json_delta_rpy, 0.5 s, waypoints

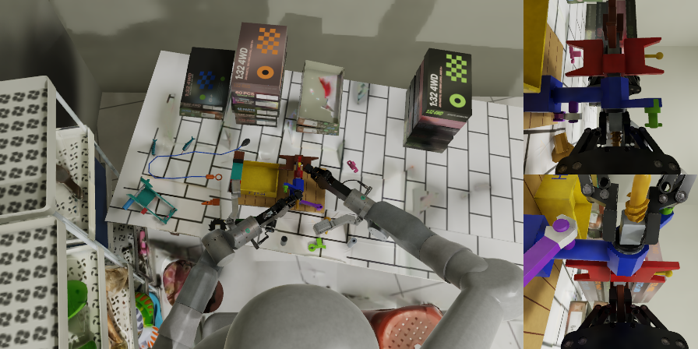R 551 -91 104, 60 80 -3, -1 4 100, 8. L 464 -55 105, 57 -82 -3, 1 -2 100, 18. Camera 68 54 1236, 38 -1 -93, 2 -100 2

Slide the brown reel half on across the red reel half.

{"right": {"position": {"x": -11.2, "y": -0.2, "z": 0.6}, "rotation": {"roll": -0.1, "pitch": 0.0, "yaw": 0.0}, "grip": 0.00}, "left": {"position": {"x": -0.1, "y": -0.1, "z": 0.0}}}
